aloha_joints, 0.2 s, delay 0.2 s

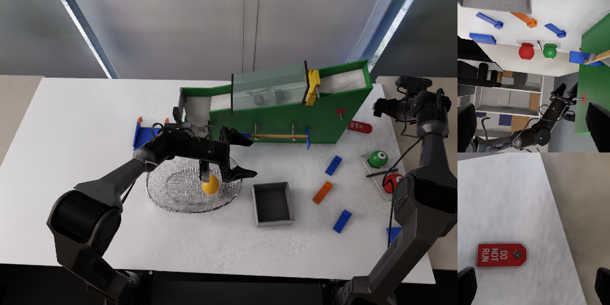R joints -17 126 -111 2 48 -8, 539 -476 158, 52 -17 -84, -23 -97 6, 99. L joints -23 103 -67 -80 57 -76, 329 -18 212, 6 -90 -44, 99 12 -10, 95. Camera 3 0 875, 46 5 -89, 6 -100 -2
[-0.403, 1.806, -1.175, -1.402, 0.994, -1.320, 0.95, -0.295, 2.196, -1.932, 0.043, 0.831, -0.131, 0.99]

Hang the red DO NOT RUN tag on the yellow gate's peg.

[-0.403, 1.806, -1.175, -1.402, 0.994, -1.320, 0.95, -0.273, 2.288, -1.943, 0.091, 0.814, -0.177, 1.00]
